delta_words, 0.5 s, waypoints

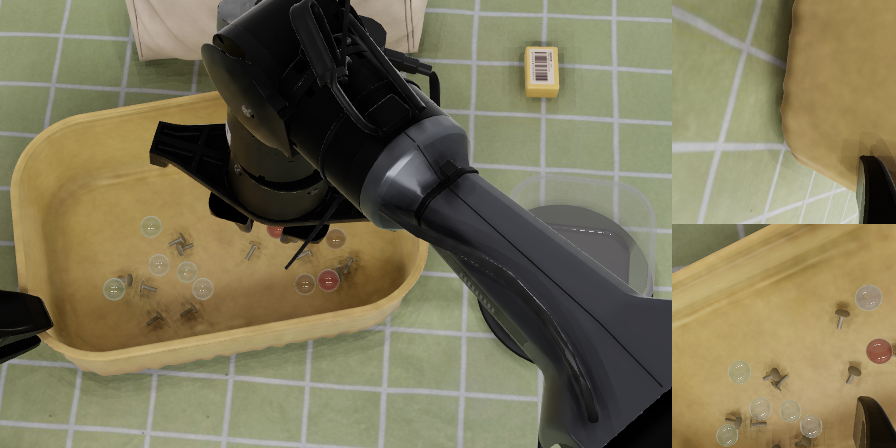R -47 803 362, -12 99 10, 96 14 -23, 17. L -191 800 292, 73 58 37, 51 -82 26, 13. Camera 865, -1 91 40, 100 1 0

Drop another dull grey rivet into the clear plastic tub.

R left 15 down 31 near 4 tipaway 6 cw 1 tipright 9 open 1 L right 0 tipaway 0 close 2
